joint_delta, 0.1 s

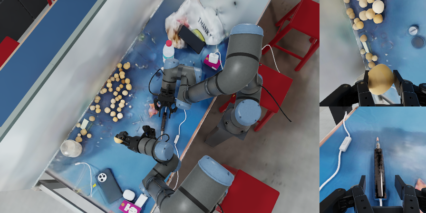R joints -73 -110 -135 -30 138 -97, 360 -98 30, -27 69 -67, 93 37 0, 52. L joints -100 -103 -146 30 106 97, 480 142 136, 78 16 -61, -63 23 -74, 42. Camera 199 181 1413, 15 -22 -96, -86 -51 -2

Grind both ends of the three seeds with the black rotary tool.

R504494499511500505500 L500500500500500500459
